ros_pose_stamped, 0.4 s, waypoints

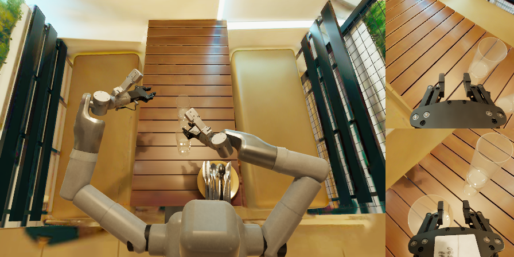R 457 81 308, 54 55 -64, 72 -70 1, 30. L 607 263 365, 60 -59 -54, -70 -71 0, 29. Camera 68 54 1231, 39 0 -92, 4 -100 1
right_pose: {position: {x: 0.4570, y: 0.0814, z: 0.3076}, orientation: {x: -0.833, y: -0.353, z: -0.393, w: 0.162}}
right_gripper: {position: 0.0299}
left_pose: {position: {x: 0.6070, y: 0.2631, z: 0.3651}, orientation: {x: 0.812, y: -0.334, z: 0.443, w: 0.181}}
left_gripper: {position: 0.0290}

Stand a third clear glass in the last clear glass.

right_pose: {position: {x: 0.4456, y: 0.0713, z: 0.3633}, orientation: {x: -0.834, y: -0.354, z: -0.392, w: 0.160}}
right_gripper: {position: 0.0305}
left_pose: {position: {x: 0.6070, y: 0.2628, z: 0.3653}, orientation: {x: 0.813, y: -0.333, z: 0.442, w: 0.180}}
left_gripper: {position: 0.0300}
